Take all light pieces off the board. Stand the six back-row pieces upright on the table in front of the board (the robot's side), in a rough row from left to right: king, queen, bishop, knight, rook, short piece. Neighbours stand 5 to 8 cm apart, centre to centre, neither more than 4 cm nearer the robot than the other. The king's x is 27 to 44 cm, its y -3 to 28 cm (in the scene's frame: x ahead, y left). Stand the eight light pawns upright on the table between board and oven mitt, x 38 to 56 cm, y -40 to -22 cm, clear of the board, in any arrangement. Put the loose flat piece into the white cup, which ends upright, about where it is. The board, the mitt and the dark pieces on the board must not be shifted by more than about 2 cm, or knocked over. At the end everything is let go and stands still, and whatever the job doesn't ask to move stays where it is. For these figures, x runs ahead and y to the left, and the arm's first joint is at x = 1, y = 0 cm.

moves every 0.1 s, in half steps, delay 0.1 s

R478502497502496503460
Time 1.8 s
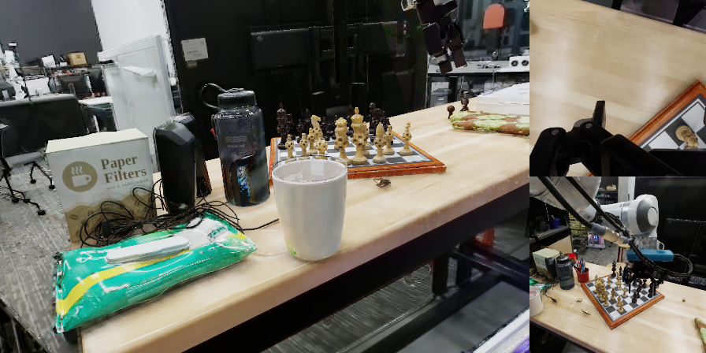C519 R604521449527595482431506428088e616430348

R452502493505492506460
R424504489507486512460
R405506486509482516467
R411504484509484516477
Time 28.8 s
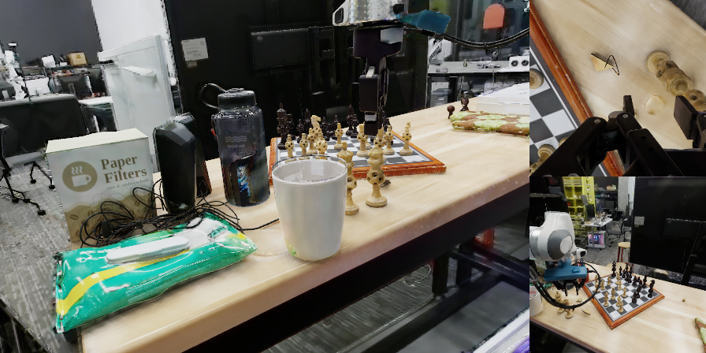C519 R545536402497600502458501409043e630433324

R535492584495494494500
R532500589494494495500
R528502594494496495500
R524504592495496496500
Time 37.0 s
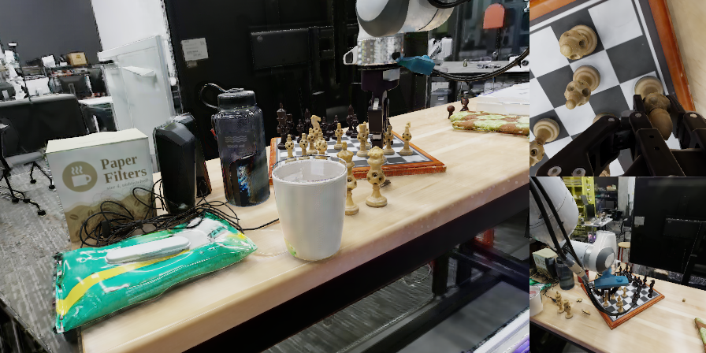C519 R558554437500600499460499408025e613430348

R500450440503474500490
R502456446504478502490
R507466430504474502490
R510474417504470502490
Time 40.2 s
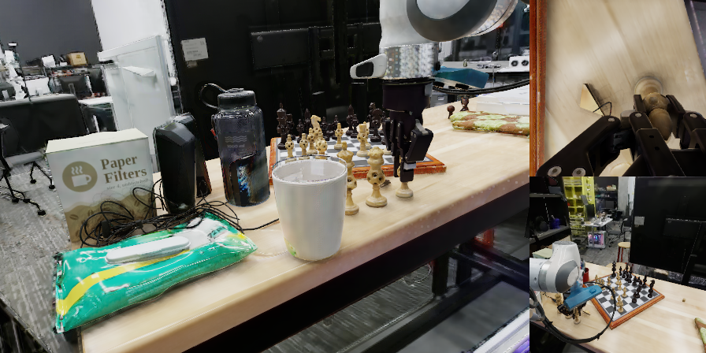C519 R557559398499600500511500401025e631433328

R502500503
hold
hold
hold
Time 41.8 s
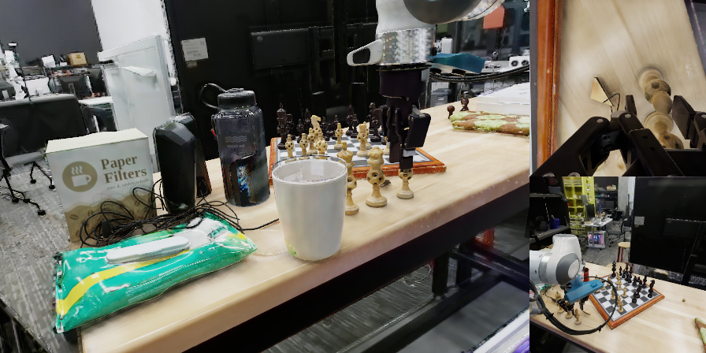C519 R556551401500600500511500401039e633433326

R482366573497506500500
R474386595496506498500
R471422602495506496500
R468452601491504494500
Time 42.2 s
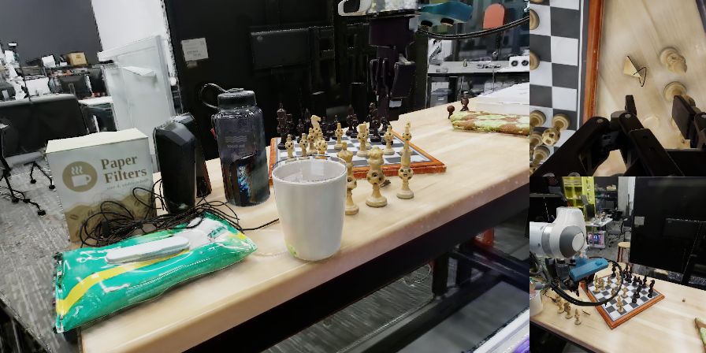C519 R553532411497600504507504400039e634434325

R468474597490502493500
R477486570490500493500
R476490571491500494500
R475490574491500494500
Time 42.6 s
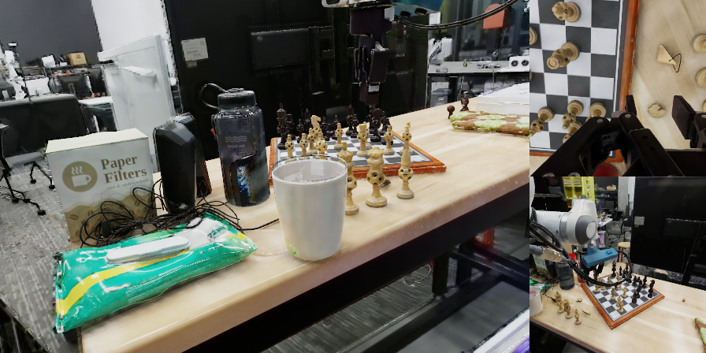C519 R548528425498600503503503400039e625431334

R472486583492500496500
R479488566492498496500
R476492568492500496500
R474494572492500496500
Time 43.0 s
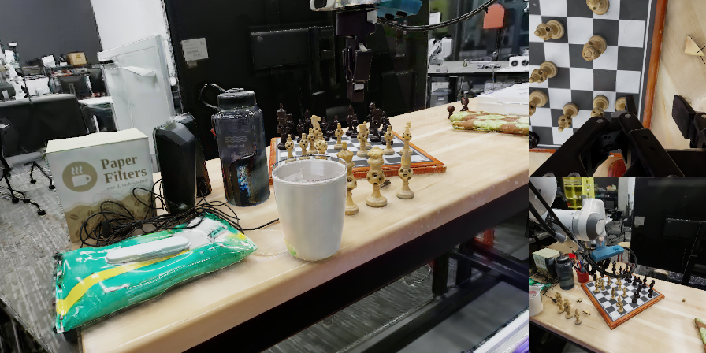C519 R545528436499600503501503400039e617430343

R468492581492500499500
R475492564492500499500
R473494568492500499500
R469494568490500500500
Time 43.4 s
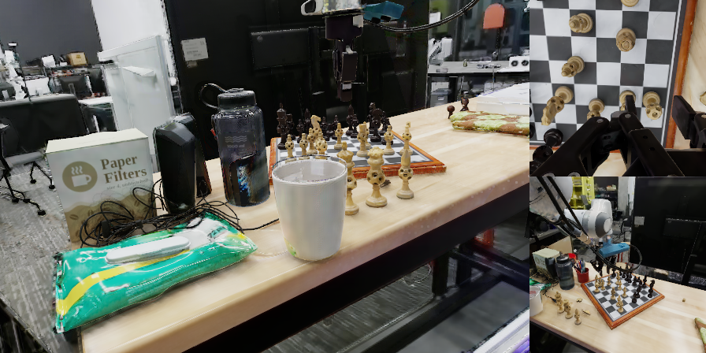C519 R541528447500600504498504400039e610431351

R463494578490502500500
R468494561490500500500
R466496565490500500500
R464494569490500500500
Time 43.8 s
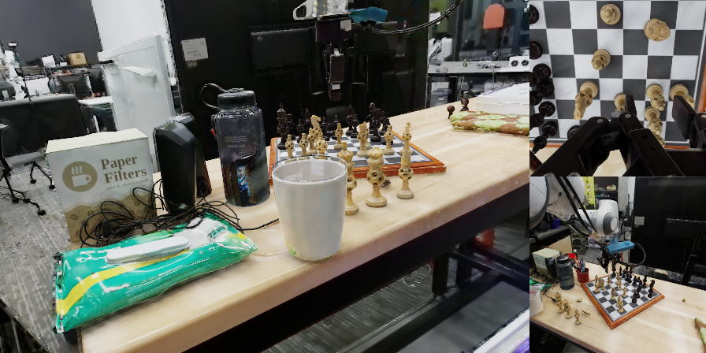C519 R538529458500600504496504400039e603433360

R460492580491502502500
R469492558491500502500
R469500556491500502500
R470504550491498502500
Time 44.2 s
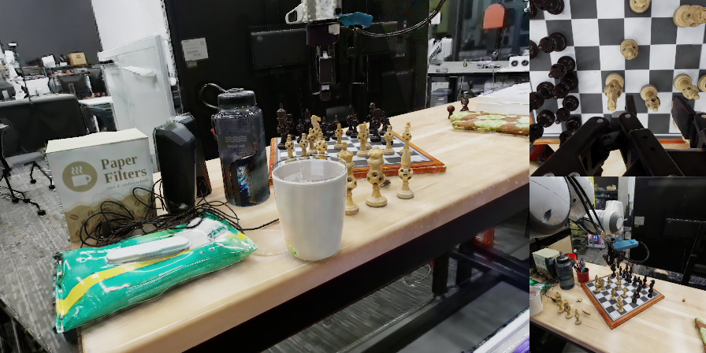C519 R534530469500600504494504400039e597437368

R470504547491498502500
R474502542491498502500
R479506528491498502500
R482508516491498502500
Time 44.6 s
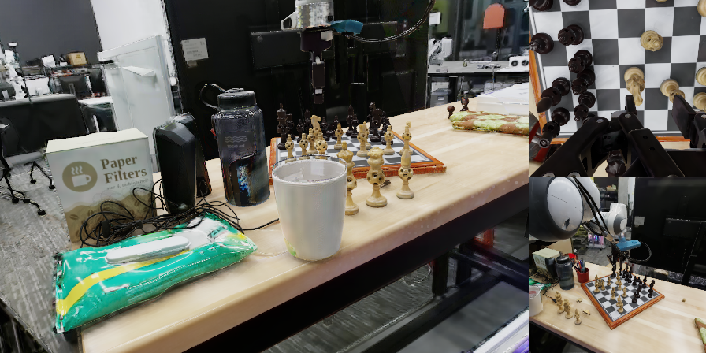C519 R531532476501600503492503400039e592441374

R486508505491496502500
R488506501492496503500
R489504498492496503500
R490502500492496503500
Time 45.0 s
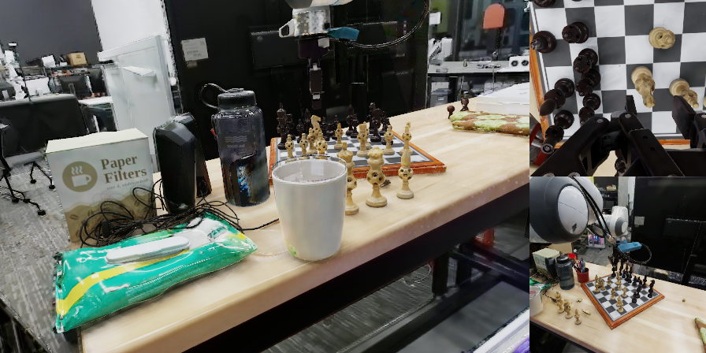C519 R531536479501600502492502400039e590443377

R488504501494496505500
R488500501495496504500
R487496500495496504500
R487490500496496505500
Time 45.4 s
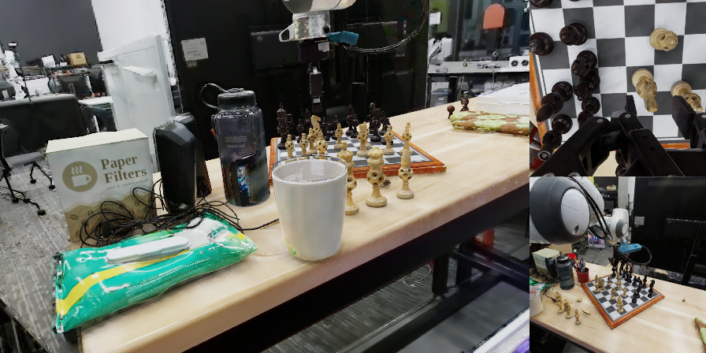C519 R531538479502600501492501400039e589444378

R487488500496496505500
R487486500496496505500
R486486498496496505500
R490490497
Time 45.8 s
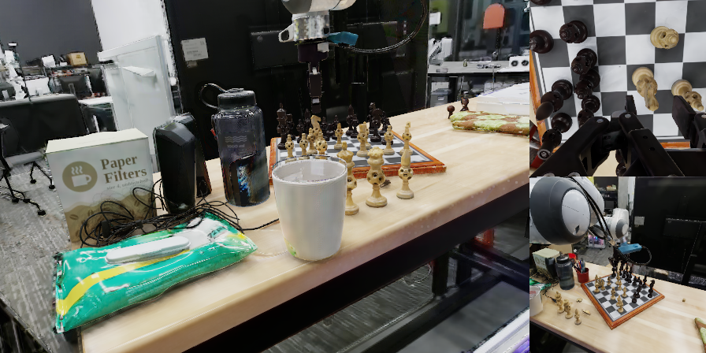C519 R530538479501600501492501400039e589444378

R495494496
R499498496
R501500494
R501500494
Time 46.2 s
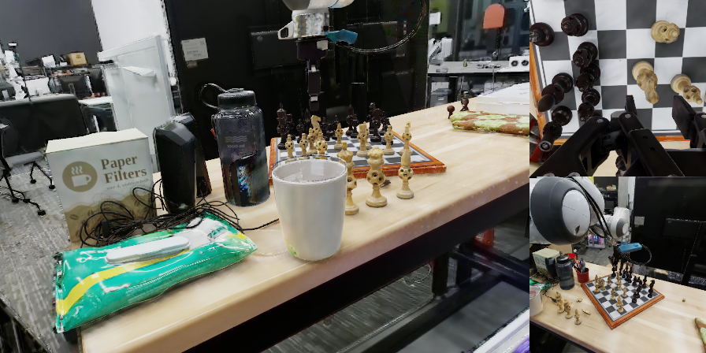C519 R529537479499600500493500400039e589444378

R499500496
hold
hold
hold
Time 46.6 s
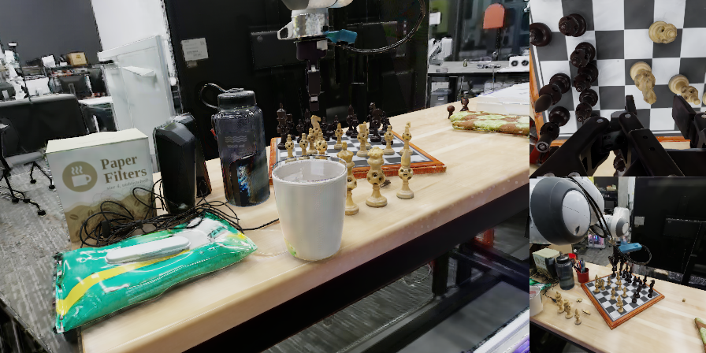C519 R529537479500600499494499400039e589444379

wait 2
R502522499
R502544499
R502564499
R500570500
R498566501
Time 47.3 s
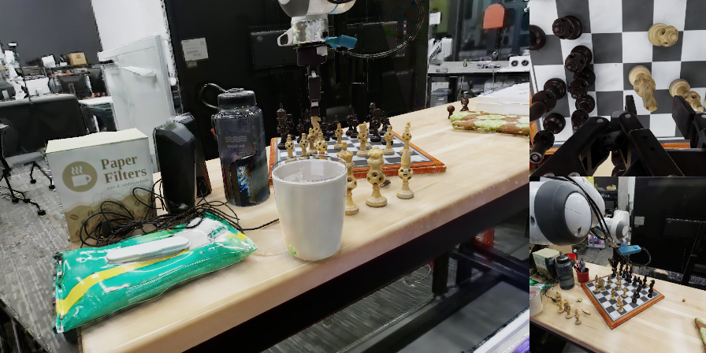C519 R529543478501600497493498400039e588446380

R498554501
R498534501505500504500
R498526501505500504500
R497522500505500504500
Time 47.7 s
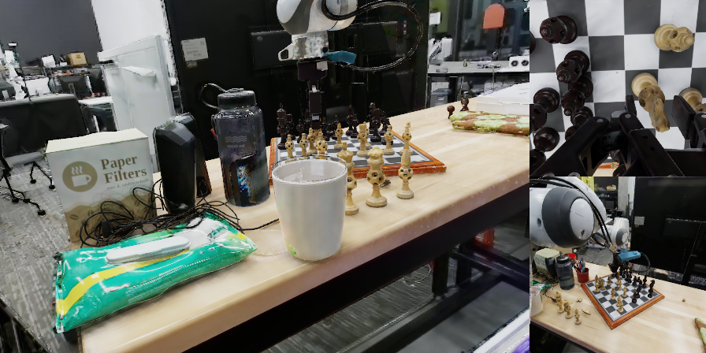C519 R529550479502600497493497400039e586447382

R497524500505500504500
R497526500505500504500
R497528500505500504500
R497528500505500504500
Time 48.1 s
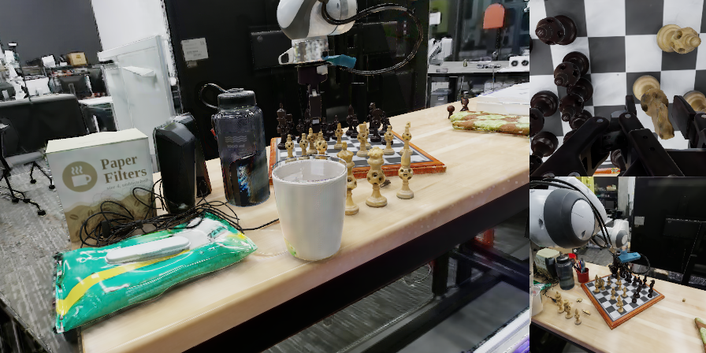C519 R530552479502600497493497400039e586448382

R496522498505500504500
R496516498505500506500
R496510498505500506500
R496508498504500505500
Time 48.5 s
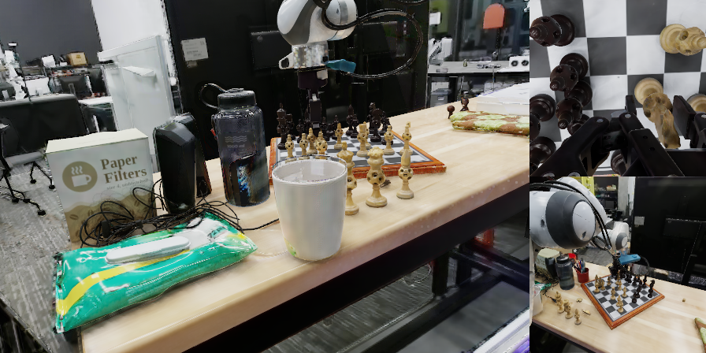C519 R529554479502600497493497400039e585448383

R499506498505498504500
R499506498505498504500
R500504497
R501500494
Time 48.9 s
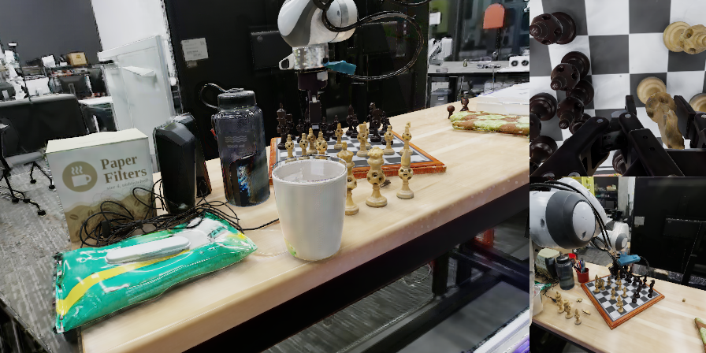C519 R529555479501600499493499400039e585448383

R501496494
R501492494
R502492496
R503494498
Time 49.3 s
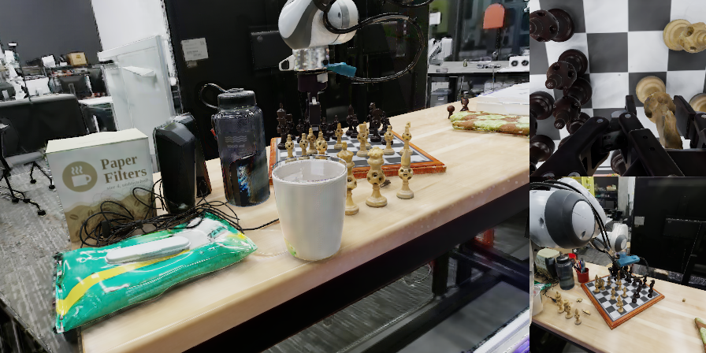C519 R529555479500600500494500400039e586448382

R504498499
R504500502
R502502503
R502502503
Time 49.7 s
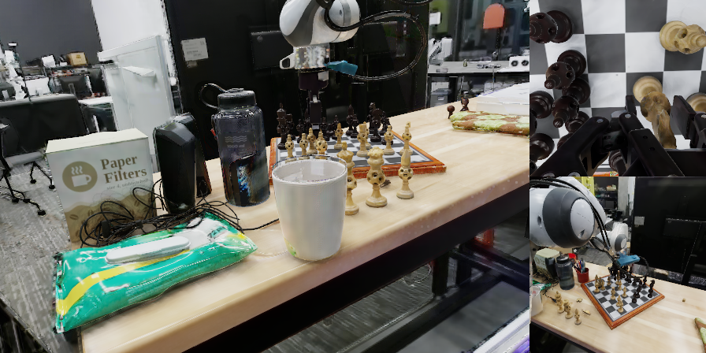C519 R529555478500600500493500400039e586447382

hold
hold
hold
R500502503500500500461
R500502503500500500461
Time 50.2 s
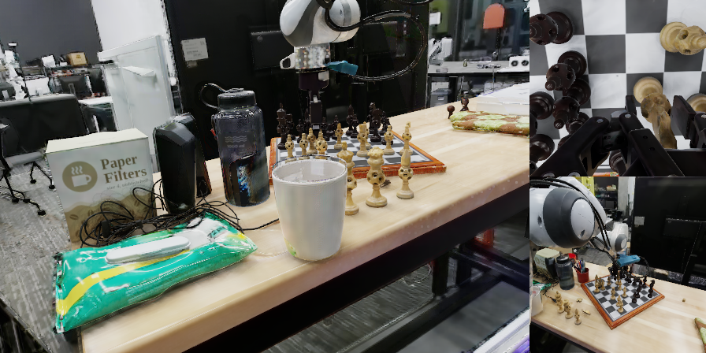C519 R529555478500600499493499400038e586447382

R500502503500500500464
R500502503500500500474
R500502503500500500475
R500502503500500500475
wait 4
R500482503
R498460501
R504428492
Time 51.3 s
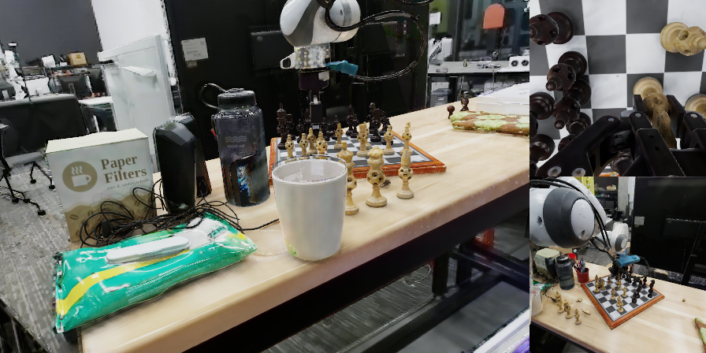C519 R529555479499600500493500400025e587447381

R508398481
R529382446
R545374416
R558402397
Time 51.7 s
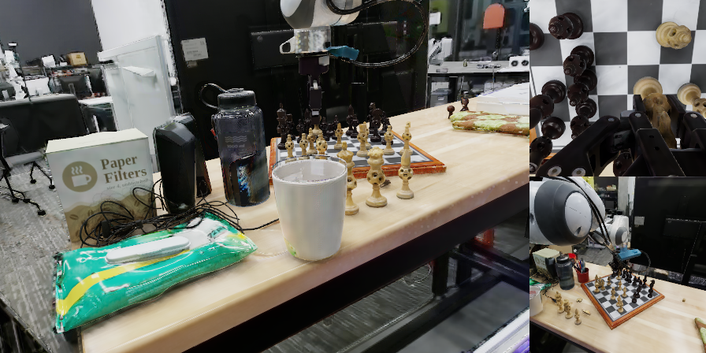C519 R530543478499600501494501400025e590444378

R563432383
R563458378495504496490
R550476400495504496490
R548486401498506497490
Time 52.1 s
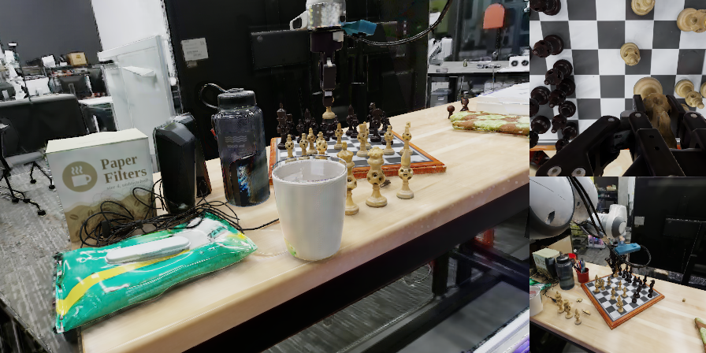C519 R537533467498600501496501400025e598436367

R550492400498506497490
R553494393499506498490
R541492412
R541492412
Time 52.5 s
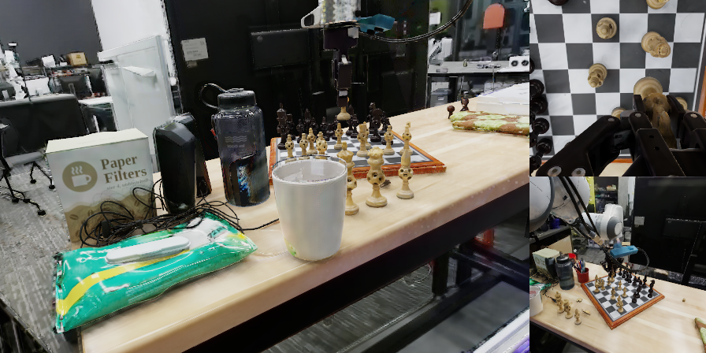C519 R543533456500600499495499400025e605433359

R543494410
R548498401
R539498418
R539498416504506502490
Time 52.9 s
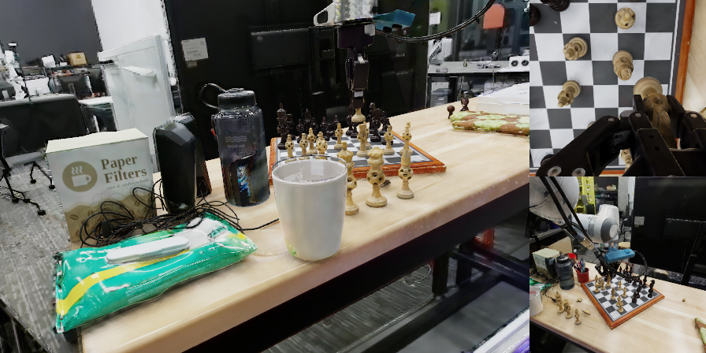C519 R549533445501600498495498400025e612431350

R542498413504506502490
R546498405
R537498422
R539500418502504503490
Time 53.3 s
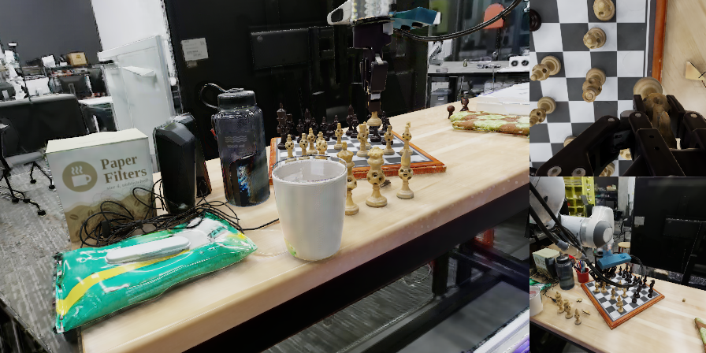C519 R555533435501600498495498400025e619430341

R542504416502504503490
R548508407502506503490
R538506424504506502490
R538514424504506502490
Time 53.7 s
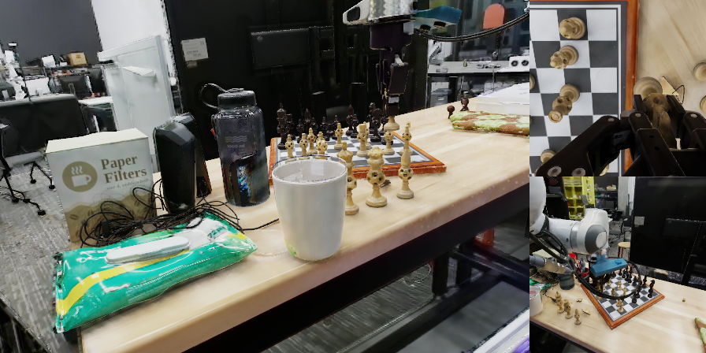C519 R562535423501600498495498400025e627431332

R540522423504506502490
R543534418502506503490
R534526435502506503490
R530538443504506502490
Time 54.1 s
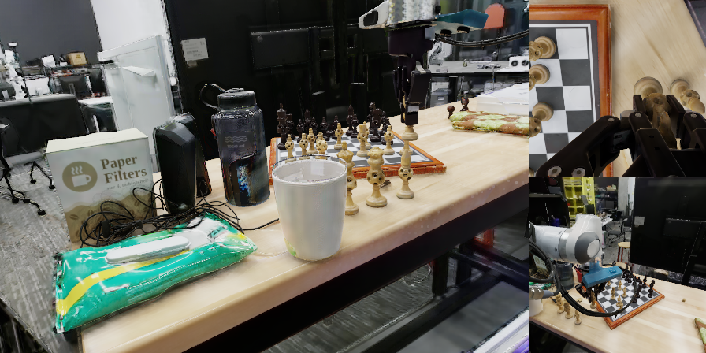C519 R567539413501600498495498400025e633434324

R526550448505506504490
R524556452504504502490
R520560463504504502490
R514554475504506502490
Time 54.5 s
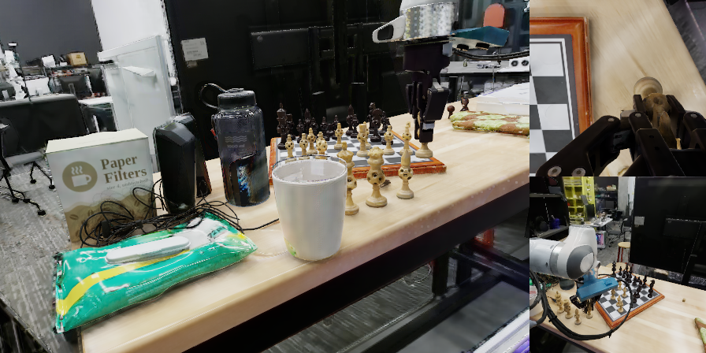C519 R570546408501600498496498400025e636436320

R508546484502506503490
R506538488501506502490
R504526492501506502490
R502524496500506500490
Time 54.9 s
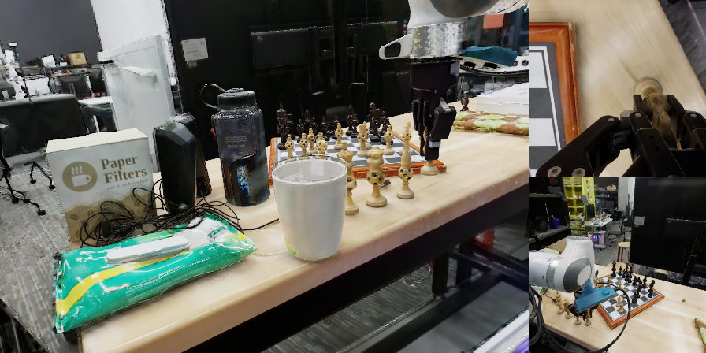C519 R571553405500600500496500400025e636436319

R502522499500506500490
R501524502500506500490
R501526502500506500490
R501526502499506498490
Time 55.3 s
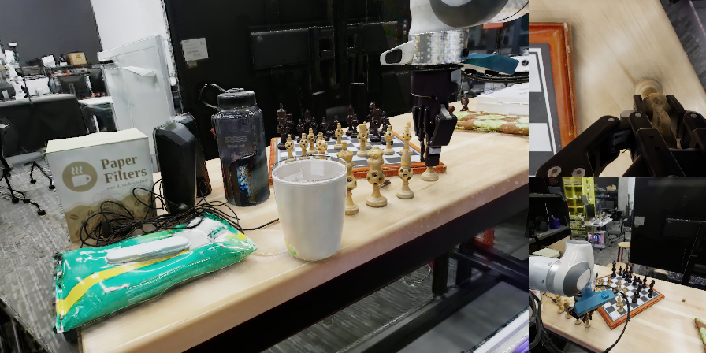C519 R571555405499600500496500400025e636435320

R503524500499506498490
R501518502499506498490
R501512502500506500490
R501508502500508500490
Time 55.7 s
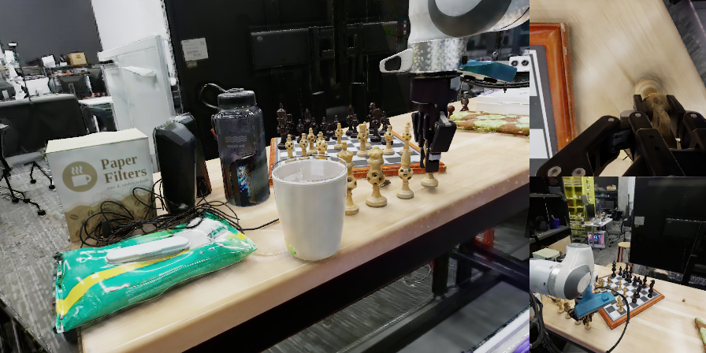C519 R571558405500600500496500400025e634434322

R500506500500508500490
R502504499500506500490
R502504499500506500490
R502504499
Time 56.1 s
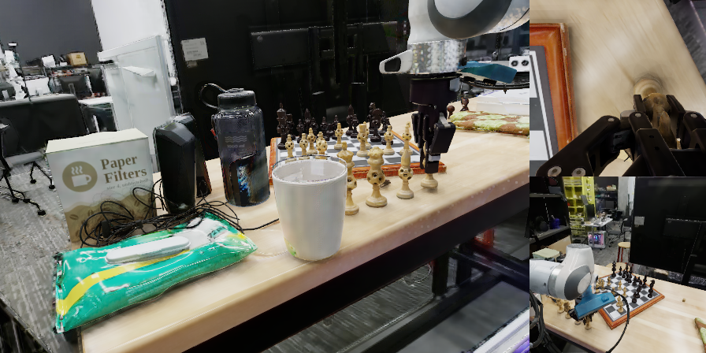C519 R572559405500600500495500400025e634434323

hold
hold
hold
hold
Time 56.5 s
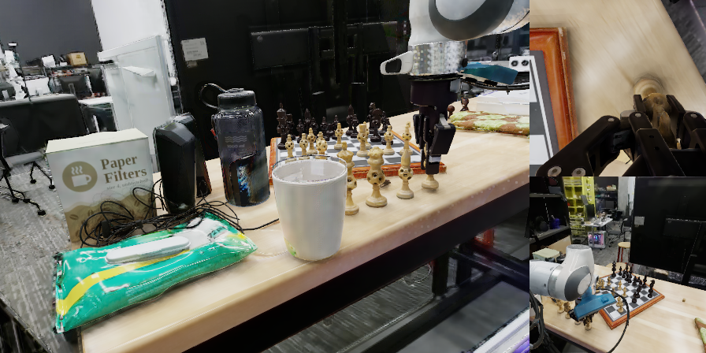C519 R572559405500600500493500400025e634434323

hold
hold
hold
R497502500500500500517
R497506500500500500517
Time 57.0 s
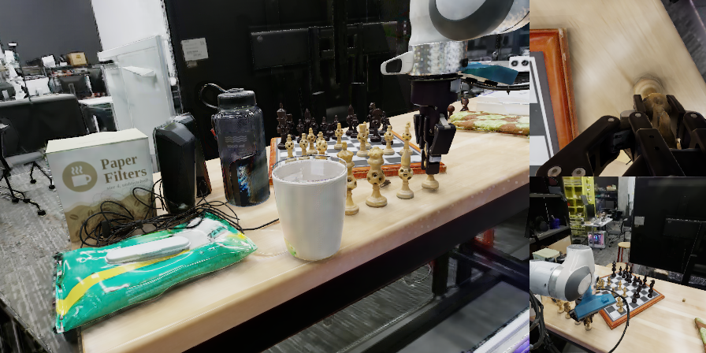C519 R572559405500600500493500400025e634434323

R497506500500500500517
R499506498498500501510
hold
hold
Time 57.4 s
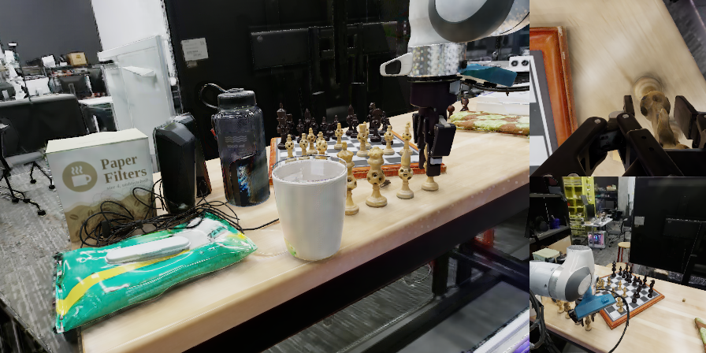C519 R572560405500600500493500400042e634434323

R499480498
R499458498
R499422498
R500392497
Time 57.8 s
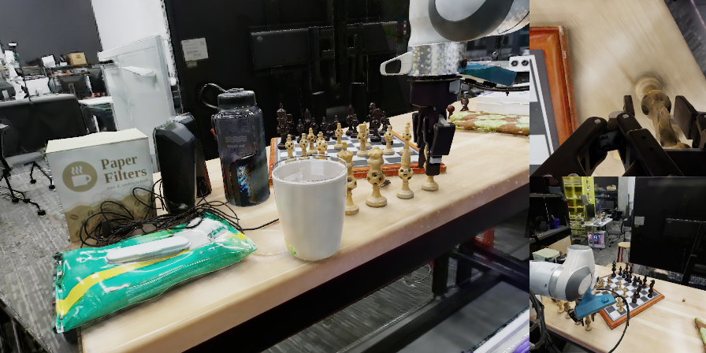C519 R571558405499600500493500400042e635435322

R493370518
R486360535
R479390556
R474424569
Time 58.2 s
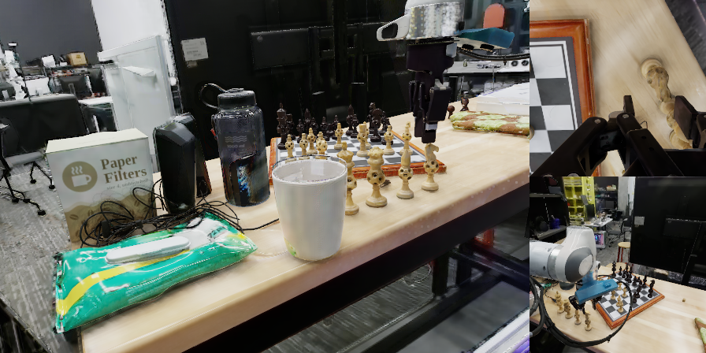C519 R570542410498600502492502400042e638436319

R470456577494498495500
R468482584491496494500
R464496589490494493500
R462502596491494494500
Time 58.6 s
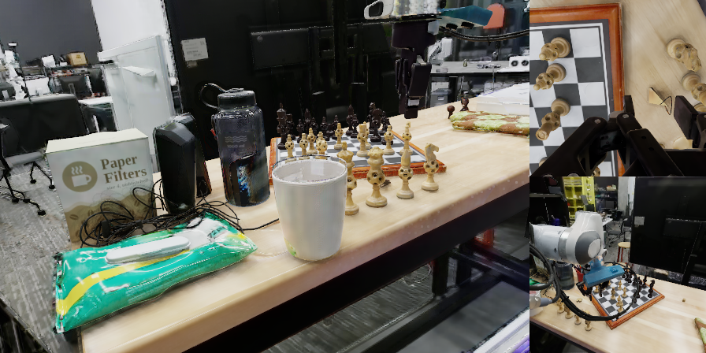C519 R566535420497600503491503400042e633434325

R457506600494494495500
R454506602495494496500
R453506598496494498500
R456506591496494501500
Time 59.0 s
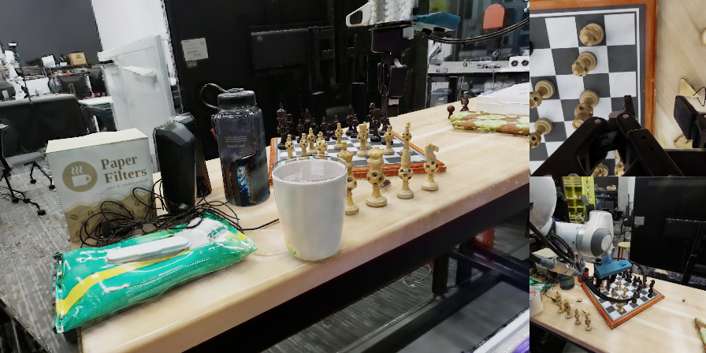C519 R561536433500600502491502400042e623431338

R460504580496494501500
R463502568494496502500
R466498555495496504500
R470494537495496504500
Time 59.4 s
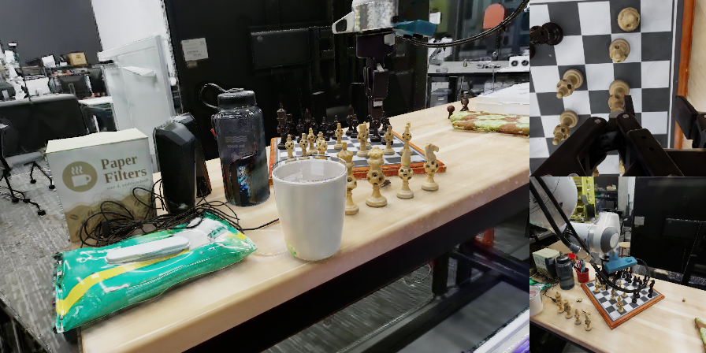C519 R557538446502600502491502400042e615430348

R476498528495494504500
R478500521495494504500
R479502518496496505500
R479502518496496505500
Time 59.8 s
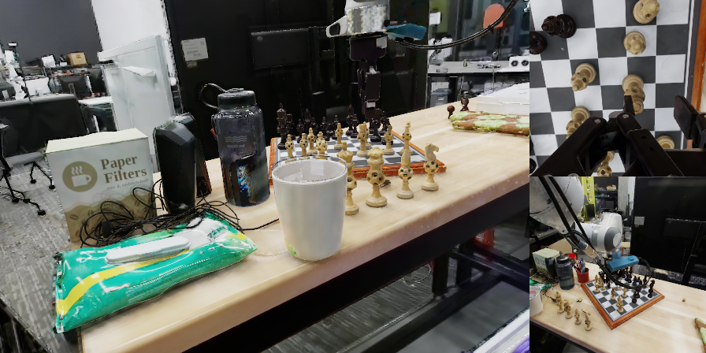C519 R556539449502600501491502400042e612431352

R479502518496496505500
R480502517495496506500
R480502517495496506500
R482500513496494505500
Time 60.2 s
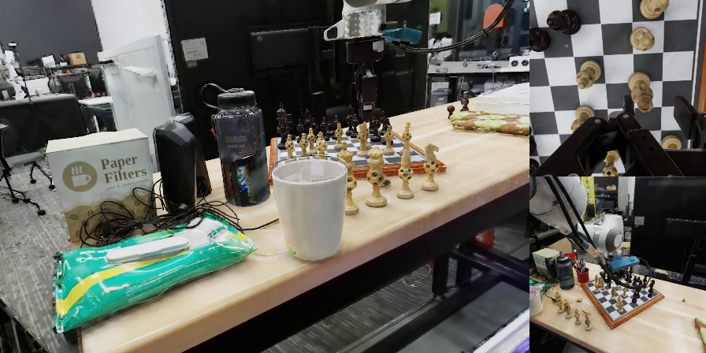C519 R555541451502600501491501400042e610431354

R484496509496494505500
R486492505496496505500
R487490502496496505500
R487490502496496505500
